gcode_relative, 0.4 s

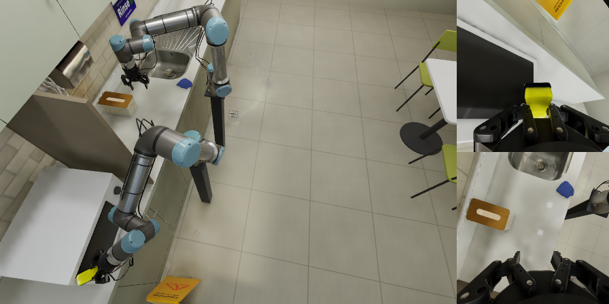R 373 73 309, -1 -1 -100, -95 -32 1, 79. L 209 1044 226, 64 51 -58, -62 78 0, 34. Camera -353 928 1293, 10 -47 -87, -98 -21 0

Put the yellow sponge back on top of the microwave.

T2 G91 G1 X0.5 Y-0.6 Z-0.2 A1.7 B-2.2 C0.1 S0.0
